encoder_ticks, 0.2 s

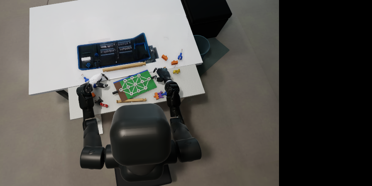R joints -25 -6 -2 -2 -62 10 45, 511 -137 69, 26 64 -72, 94 0 35, 23, tips -33 89 167, -36 136 178, -33 94 115, -52 95 113, -70 99 108. L joints -30 18 10 1 50 10 -68, 479 198 65, -5 -65 -76, 100 0 -7, 37, tips 3 87 165, 5 146 178, 14 99 112, 32 102 111, 50 107 111. Camera 25 -5 1151, 31 -2 -95, -8 -100 -1
1762,1976,2026,2021,1342,2166,2561,23,-33,89,167,-36,136,178,-33,94,115,-52,95,113,-70,99,108,1703,2255,2167,2058,2615,2162,1269,37,3,87,165,5,146,178,14,99,112,32,102,111,50,107,111

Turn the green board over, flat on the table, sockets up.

1703,1966,2020,2035,1331,2234,2680,38,-33,87,167,-36,139,179,-33,94,115,-52,95,113,-70,99,108,1708,2259,2165,2056,2616,2167,1273,44,3,88,165,5,145,178,14,99,112,32,102,111,50,107,111
